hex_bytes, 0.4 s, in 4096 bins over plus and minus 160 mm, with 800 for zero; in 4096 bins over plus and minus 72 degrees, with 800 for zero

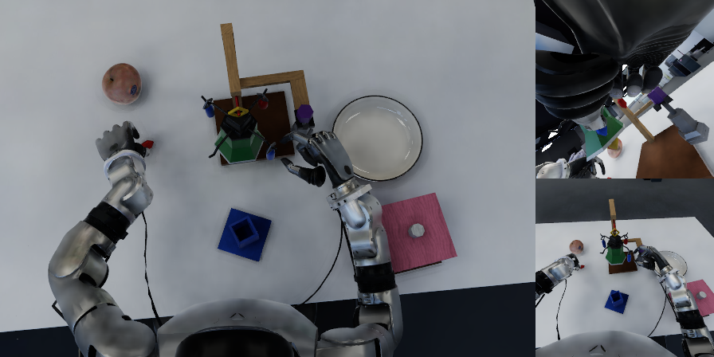R 29 793 259, -89 40 21, 2 50 -87, 24, tips -12 -78 136, -11 -115 134, 0 -77 86, 15 -79 83, 27 -83 74. L -252 923 316, 28 94 19, -57 0 82, 26, tips 0 77 132, -3 117 132, 6 81 80, 21 84 75, 35 84 71. Camera 956, 0 97 26, 100 0 0

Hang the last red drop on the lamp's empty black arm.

800800800800800800ADA8008008008008008008008008008008008008008008007F080A9578077EE81BA9A800800800800800800800800800800800800800800800
